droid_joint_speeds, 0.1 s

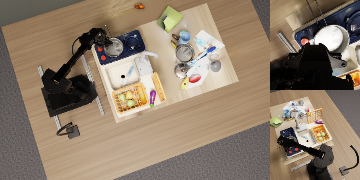R joints 40 -6 25 -3 71 -24, 203 160 168, 6 -5 -100, 90 -42 8, 21. Camera 222 -209 1243, 5 11 -99, 95 -32 1

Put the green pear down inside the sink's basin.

[-0.49, -0.25, 0.24, 0.04, -0.05, -0.85, 0.47]
